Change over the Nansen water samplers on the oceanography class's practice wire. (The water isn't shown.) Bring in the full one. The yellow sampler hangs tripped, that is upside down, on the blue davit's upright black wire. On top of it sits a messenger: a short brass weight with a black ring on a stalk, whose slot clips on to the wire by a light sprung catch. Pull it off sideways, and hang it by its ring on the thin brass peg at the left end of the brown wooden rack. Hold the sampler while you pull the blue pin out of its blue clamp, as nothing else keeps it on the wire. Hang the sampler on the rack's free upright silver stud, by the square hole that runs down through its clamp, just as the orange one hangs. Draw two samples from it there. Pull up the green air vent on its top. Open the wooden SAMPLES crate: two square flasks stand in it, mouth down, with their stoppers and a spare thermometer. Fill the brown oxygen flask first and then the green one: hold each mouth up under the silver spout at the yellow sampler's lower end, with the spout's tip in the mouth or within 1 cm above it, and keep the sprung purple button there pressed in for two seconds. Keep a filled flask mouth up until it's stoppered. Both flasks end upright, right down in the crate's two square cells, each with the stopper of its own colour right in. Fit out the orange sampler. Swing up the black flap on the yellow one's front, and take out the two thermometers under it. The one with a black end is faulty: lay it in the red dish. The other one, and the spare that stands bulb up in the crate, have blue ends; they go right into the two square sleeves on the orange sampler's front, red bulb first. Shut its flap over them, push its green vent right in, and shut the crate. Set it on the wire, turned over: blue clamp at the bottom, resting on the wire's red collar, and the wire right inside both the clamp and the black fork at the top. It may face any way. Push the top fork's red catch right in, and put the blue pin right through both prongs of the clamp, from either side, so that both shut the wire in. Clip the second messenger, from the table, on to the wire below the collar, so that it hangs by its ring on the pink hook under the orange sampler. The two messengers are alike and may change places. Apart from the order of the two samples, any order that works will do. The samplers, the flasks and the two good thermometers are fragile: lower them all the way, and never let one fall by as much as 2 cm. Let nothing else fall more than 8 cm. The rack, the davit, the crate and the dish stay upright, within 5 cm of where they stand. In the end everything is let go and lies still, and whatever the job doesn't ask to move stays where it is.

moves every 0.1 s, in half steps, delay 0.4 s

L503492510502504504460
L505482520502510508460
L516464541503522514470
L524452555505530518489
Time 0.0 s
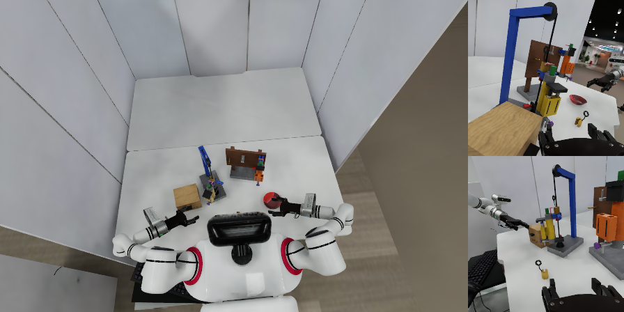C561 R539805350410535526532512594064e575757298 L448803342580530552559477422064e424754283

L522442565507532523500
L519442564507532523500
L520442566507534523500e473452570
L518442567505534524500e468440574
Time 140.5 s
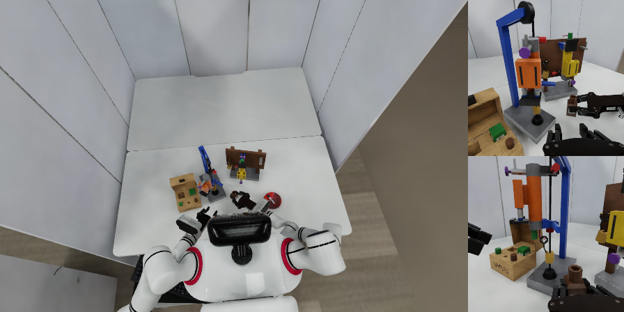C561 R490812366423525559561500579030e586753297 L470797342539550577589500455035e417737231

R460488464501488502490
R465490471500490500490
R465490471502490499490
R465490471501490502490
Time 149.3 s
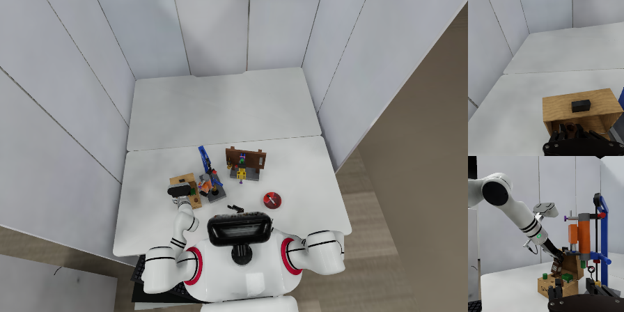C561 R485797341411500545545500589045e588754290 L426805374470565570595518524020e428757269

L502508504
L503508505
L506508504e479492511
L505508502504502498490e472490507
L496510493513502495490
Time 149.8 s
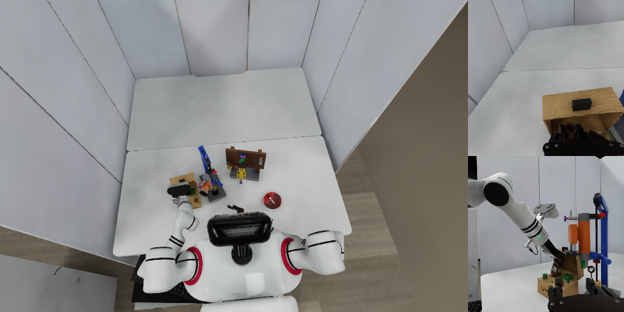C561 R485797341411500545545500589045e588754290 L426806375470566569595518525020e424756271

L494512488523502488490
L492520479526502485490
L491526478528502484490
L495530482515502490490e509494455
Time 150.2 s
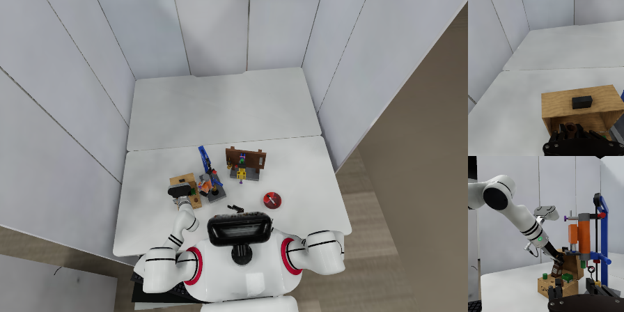C561 R485797341411500545545500589045e588754290 L426807375471564572596514525020e422755269

L499530489e504498489
L502526495500500500490
L501520497
L501516497e496500504
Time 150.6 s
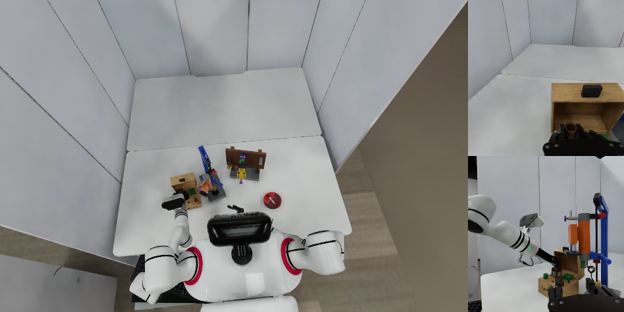C561 R485797341411500545545500589045e588754290 L425811372478552582597500526020e423753257

L501514497e488498508
L501514497
L501510497
L502510499
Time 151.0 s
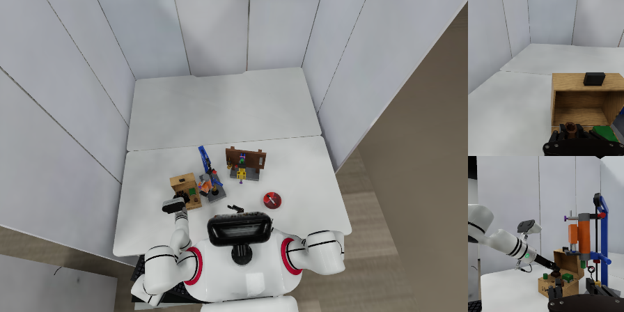C561 R485797341411500545545500589045e588754290 L425815372478552582596499526020e423754256

L502512499
L502508499e488498508
L502504499e488496506
hold
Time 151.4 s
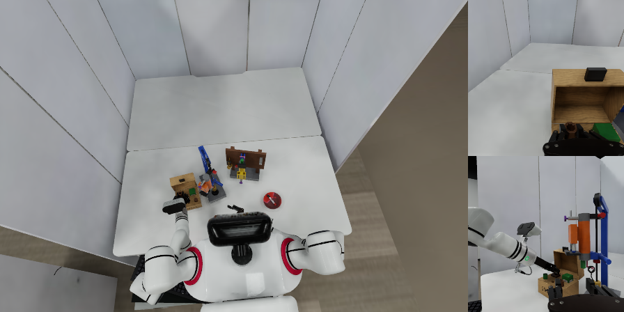C561 R485797341411500545545500589045e588754290 L425817372478552582597500526020e422753258

hold
hold
L502502499500500500515
L502502499500500500515
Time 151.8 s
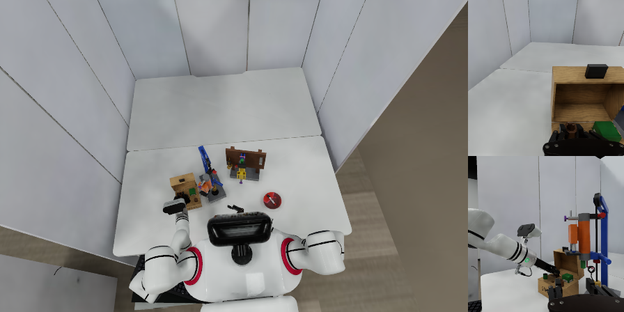C561 R485797341411500545545500589045e588754290 L425818372478552582597500526020e421753258

L502500499500500500512
hold
hold
hold
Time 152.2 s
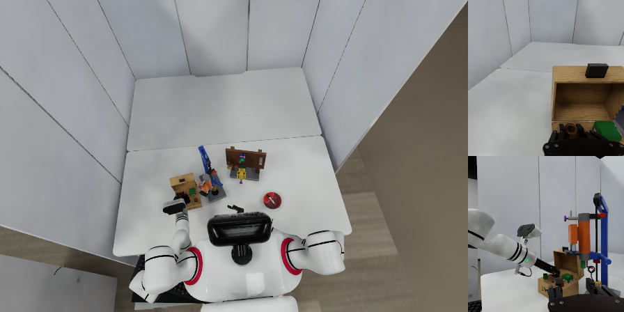C561 R485797341411500545545500589045e588754290 L425818371478552582597500526032e421753258

hold
L501494493
L503486487
L511474472500502500500
L515466459498504501500
L530472453496508502500
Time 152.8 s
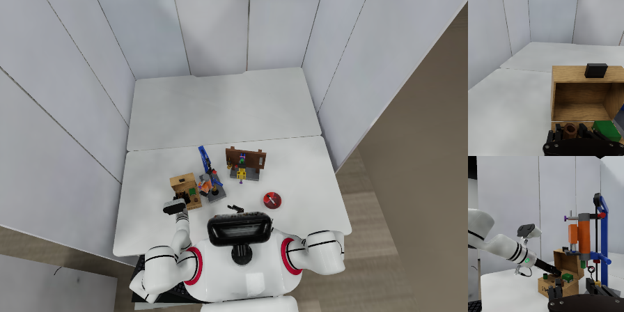C561 R485797341411500545545500589045e588754290 L425817371478552582597500526034e421753257

L541480452496512504500
L545484457496512504500
L540500473496508502500
L536514486496506497500
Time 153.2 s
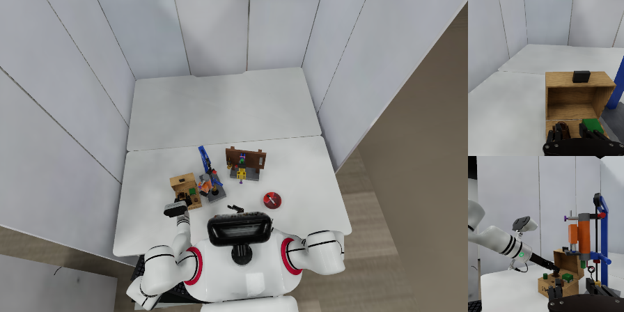C561 R485797341411500545545500589045e588754290 L430811365481553583598501522034e420751252

L535516494498506496500
L529512496
L522508495499504498500
L514510502
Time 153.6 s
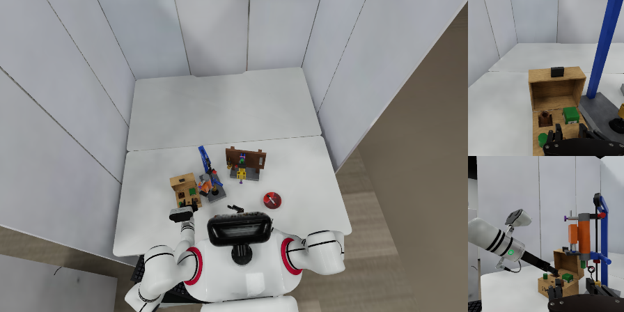C561 R485797341411500545545500589045e588754290 L440811359487555583599502515034e421750248

L506512508
L505510511e495506521
L506506512e490504521
L503506510
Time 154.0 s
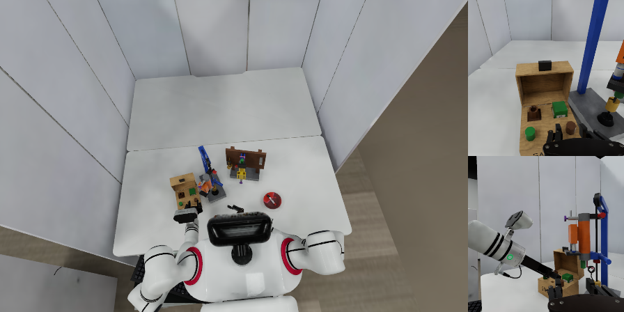C561 R485797341411500545545500589045e588754290 L444813358489556582599501513034e422751249

L502506508498502501500
L505506509
L502504508
L500502504
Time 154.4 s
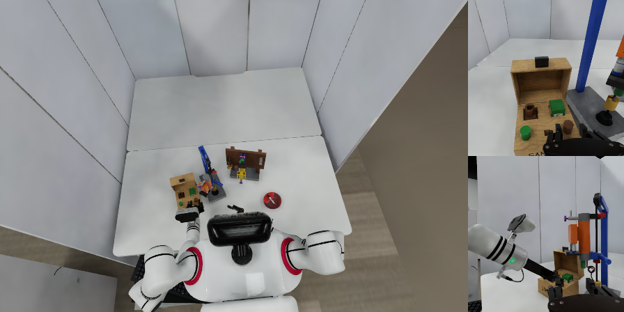C561 R485797341411500545545500589045e588754290 L445815360489556582599500512034e422752251

hold
hold
hold
hold
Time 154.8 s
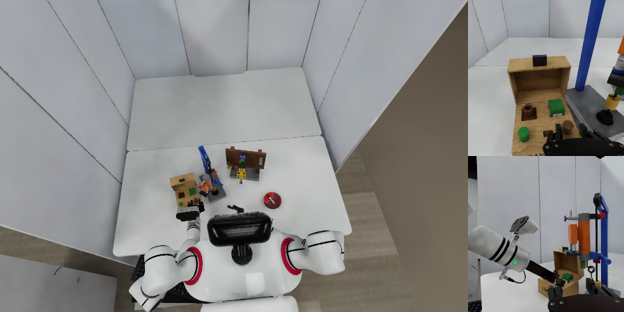C561 R485797341411500545545500589045e588754290 L446816361490556582599501512034e422752253

hold
L499502503
L500504504
L498506510
L498510514
L498510514
L502506513
L502502508502500499474e492500515
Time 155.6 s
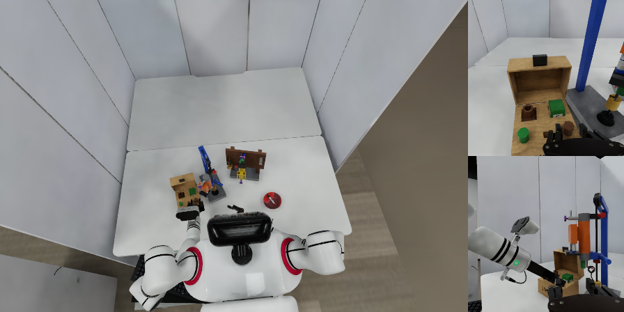C561 R485797341411500545545500589045e588754290 L445817362490556582599500512034e422752254

L501500502502500499474e492500511
L496500500499500503484
L497500499498500501491
L498500501500500500491
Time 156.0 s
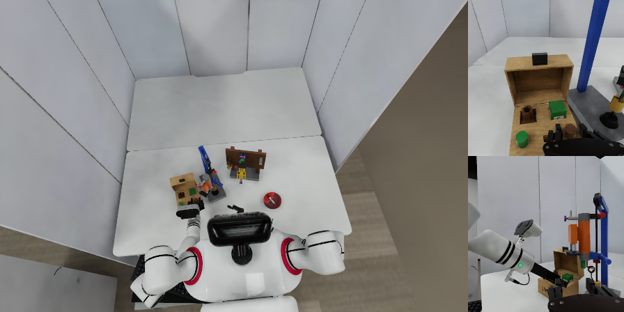C561 R485797341411500545545500589045e588754290 L446818364490556582599499512022e422753256

L497500499501500502491
L497494499
L499488498
L499474498
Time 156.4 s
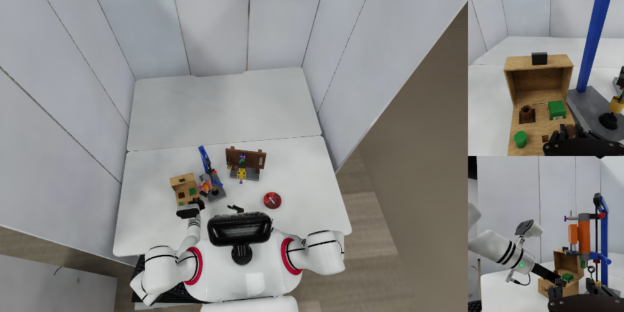C561 R485797341411500545545500589045e588754290 L446818364490556582599499512018e421753257

L499464498
L476458505
L455456514
L438470520
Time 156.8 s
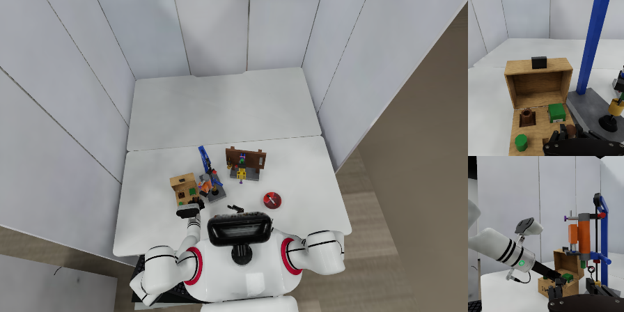C561 R485797341411500545545500589045e588754290 L446815364490556582599500512018e420752257

L445486519
L452494515
L463496515
L468498512
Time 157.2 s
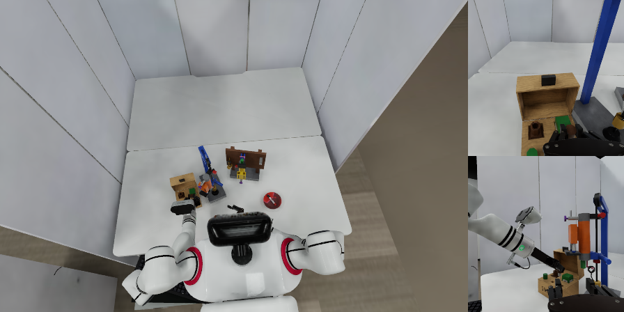C561 R485797341411500545545500589045e588754290 L438807367490556582599500513018e414749258

L481498507
L485502505
L488506506
L485506505
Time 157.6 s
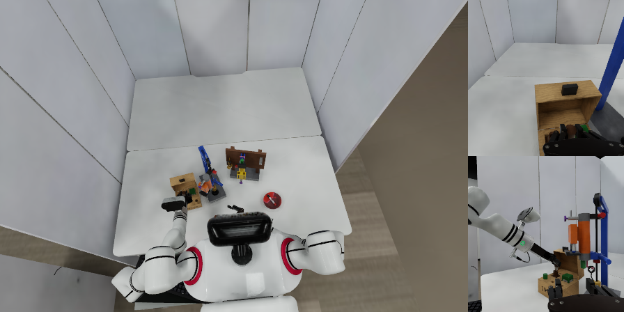C561 R485797341411500545545500589045e588754290 L430806369490556582599500512018e408746260

L489506505
L491506505
L491504505
L491504505
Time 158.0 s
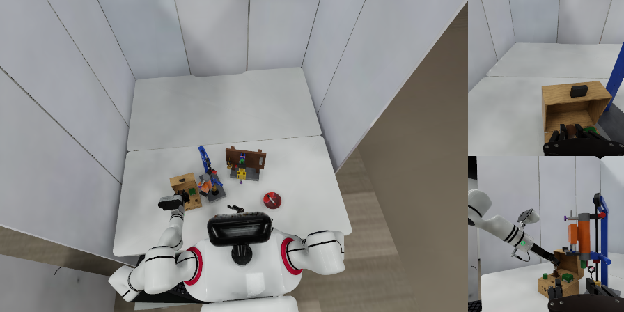C561 R485797341411500545545500589045e588754290 L427807370490556582599500512018e406745260

L491504505
L495502503
hold
hold
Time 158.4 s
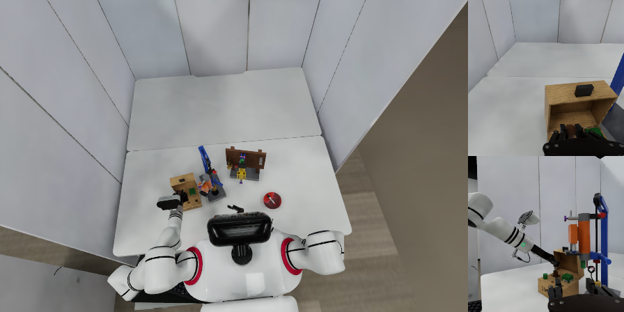C561 R485797341411500545545500589045e588754290 L426808371490556582599500512018e405744261

hold
L498502501497500499490
L500506500
L501510502
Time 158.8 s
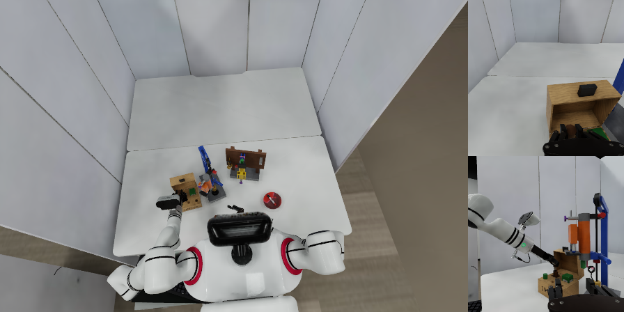C561 R485797341411500545545500589045e588754290 L425809371490556582599500512018e405744261

L502514499
L504508500
L504512498
L501514497
L499514498
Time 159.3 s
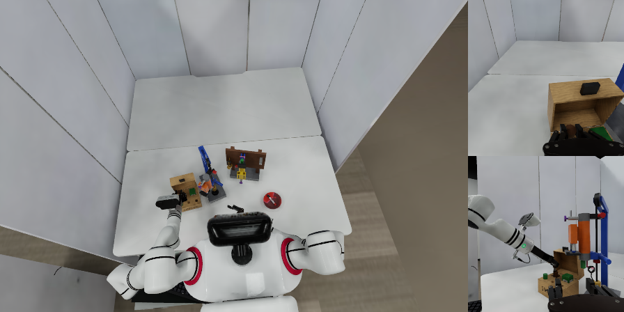C561 R485797341411500545545500589045e588754290 L425810372490556582599501512018e405744262

L499510498
L499510498
L499510498
L499508498
